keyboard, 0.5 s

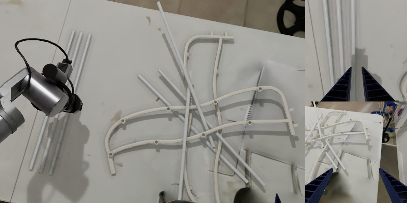R 380 1009 36, -4 56 83, 100 1 5, 103. L -261 1115 310, 4 98 18, 98 0 -19, 24. Camera 1162, 0 96 28, 100 0 0

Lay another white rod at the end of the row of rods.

L> d126 r38 w17 i9 q11 l8
